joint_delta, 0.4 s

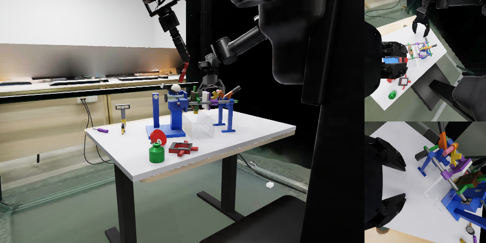R joints 88 -157 -57 -58 -41 -8 69, 474 -103 67, -34 29 -90, 85 49 -16, 76. L joints -87 77 -74 -131 28 15 -81, 320 164 309, -13 -44 -89, -78 59 -18, 18. Camera -407 690 313, 79 -55 -26, -57 -82 0

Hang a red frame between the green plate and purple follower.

R500500500500500500500501 L507393507570583608538482
